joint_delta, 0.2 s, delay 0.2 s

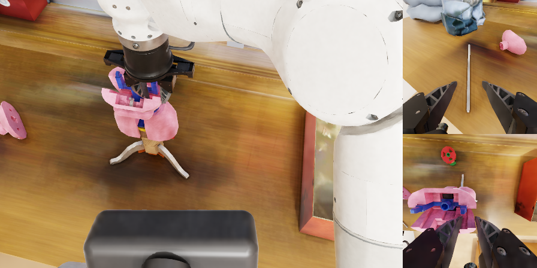R joints 49 -98 -47 -76 -125 31 -66, 388 74 291, -3 2 -100, -17 -99 -1, 28. L joints -14 34 44 -103 -76 14 4, 277 581 48, 67 22 -71, 31 -95 0, 56. Camera 0 -25 854, 49 2 -87, 2 -100 -1

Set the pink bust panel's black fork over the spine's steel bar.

R493498498507497502501472 L500500500500500500500499
